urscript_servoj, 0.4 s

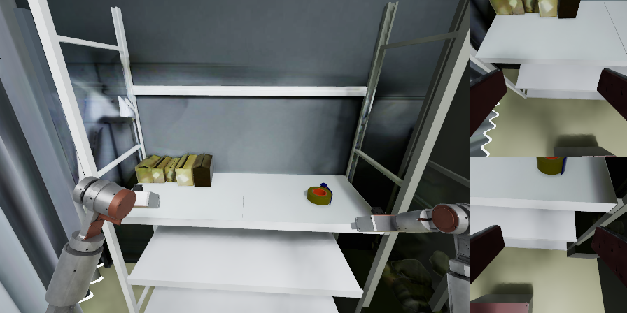R joints 134 -71 -81 -101 20 102 -5, 615 -458 181, 71 0 -70, 0 -100 0, 84. L joints -125 -97 115 -114 12 104 -19, 657 328 243, 75 0 -66, -1 -100 -1, 84. Torso joints 207. Base. Head 0 23. Camera 50 3 686, 92 0 -39, 0 -100 0
servoj([2.3431, -1.2308, -1.4137, -1.7613, 0.3435, 1.7852, -0.0863]) # right
rq_move(0) # right
servoj([-2.1810, -1.6952, 2.0024, -1.9959, 0.2168, 1.8227, -0.3355]) # left
rq_move(0) # left
set_torso([0.207])
set_base([0.000, 0.000, 0.0000])
set_head([0.0001, 0.3949])

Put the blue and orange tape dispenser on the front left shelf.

set_base([0.018, 0.001, -0.0014])
